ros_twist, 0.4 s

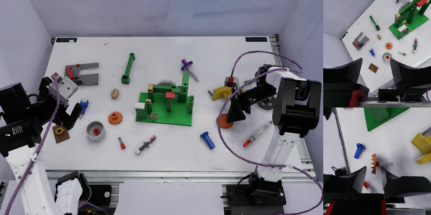R 296 -246 59, -11 77 -62, 81 -29 -50, 44. L 233 305 289, 77 -39 -51, -58 -75 -31, 84. Camera -155 3 955, 48 2 -88, 0 -100 -2

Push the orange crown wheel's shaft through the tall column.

right_twist: {linear: {x: 0.000, y: 0.000, z: 0.000}, angular: {x: 0.00, y: -0.01, z: 0.00}}
right_gripper: {position: 0.000}
left_twist: {linear: {x: 0.000, y: 0.000, z: 0.000}, angular: {x: 0.00, y: 0.00, z: 0.00}}
left_gripper: {position: 0.084}
